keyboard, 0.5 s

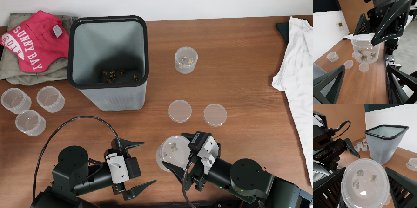R 48 626 123, -82 30 49, 55 13 83, 83. L -29 661 102, 89 31 32, 30 10 -95, 95. Camera 922, 0 93 36, 100 0 0

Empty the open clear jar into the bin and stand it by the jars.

R> a1 s1 x40 L> d4 f3 w5 k1 q2
